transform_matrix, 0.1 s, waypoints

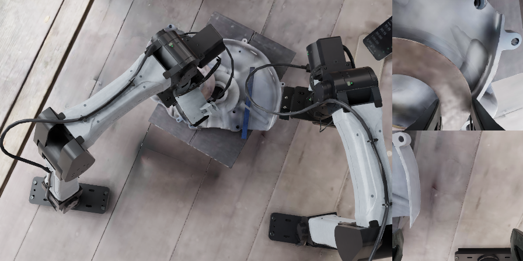R 260 -225 205, 2 1 -100, -2 -100 -1, 91. L 278 65 164, 0 3 -100, -74 68 2, 26. Camera 57 -12 1066, 15 2 -99, 15 -99 0
right matrix: 1.000 -0.017 0.021 0.260 -0.017 -1.000 0.010 -0.225 0.021 -0.011 -1.000 0.205; gripper: 0.091
left matrix: -0.677 -0.736 0.003 0.278 -0.736 0.676 0.031 0.065 -0.024 0.019 -1.000 0.164; gripper: 0.026

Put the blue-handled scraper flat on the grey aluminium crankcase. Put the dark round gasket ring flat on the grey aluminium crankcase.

right matrix: 0.999 0.010 0.050 0.257 0.010 -1.000 0.012 -0.238 0.050 -0.012 -0.999 0.211; gripper: 0.098
left matrix: -0.683 -0.731 0.000 0.281 -0.731 0.683 0.005 0.063 -0.004 0.003 -1.000 0.161; gripper: 0.021
